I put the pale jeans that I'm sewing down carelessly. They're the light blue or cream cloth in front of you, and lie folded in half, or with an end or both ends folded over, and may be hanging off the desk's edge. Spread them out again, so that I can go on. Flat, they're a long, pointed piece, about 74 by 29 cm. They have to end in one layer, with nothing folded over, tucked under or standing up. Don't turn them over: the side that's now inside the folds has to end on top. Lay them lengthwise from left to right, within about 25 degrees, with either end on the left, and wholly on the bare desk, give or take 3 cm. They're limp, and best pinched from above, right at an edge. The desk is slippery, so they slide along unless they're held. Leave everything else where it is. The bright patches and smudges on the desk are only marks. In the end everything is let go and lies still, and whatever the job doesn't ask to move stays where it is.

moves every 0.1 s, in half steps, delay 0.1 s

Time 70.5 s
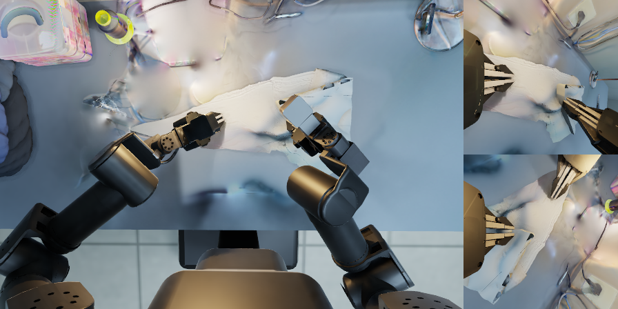C597 R533699246473592527569499573010e569656159 L487708246558577528542502409006e398645174

R522426499526506519491 L494516492
R541412499530512524491 L496516491
R554416498529516522491 L496516491
R568424501527522521491e494462413 L494516492
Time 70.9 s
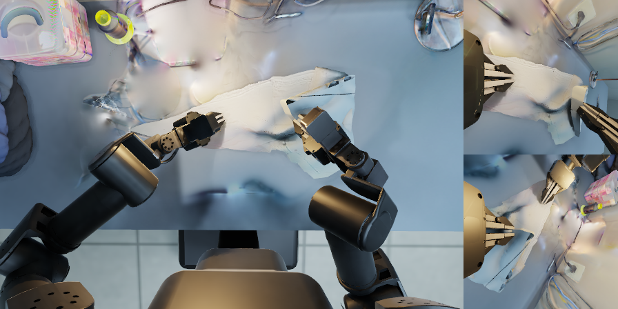C597 R536685246461582542571498570010e568653147 L487708246558577528542502409006e399645174

R576430499525526522491e488462422 L493516490
R587440499521530519491 L493516490
R591450499517532519491 L495514489
R590464500513532519491e482476464 L495514489
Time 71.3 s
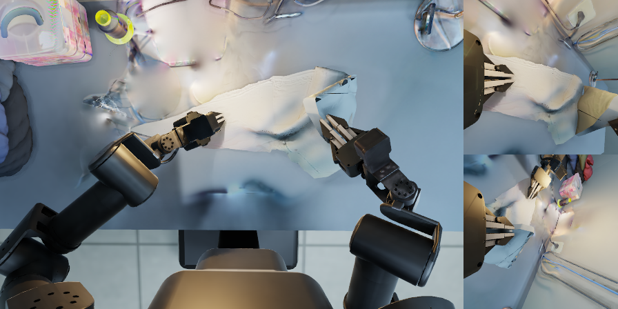C597 R548671246456565562582501558010e563646132 L487708246558577529542502409006e399645174

R590472502509532516491e513476470 L493516490
R572484499505522507491 L493516490
R572490499504522509491 L495514489
R577492501505528515491e516484482 L493516490
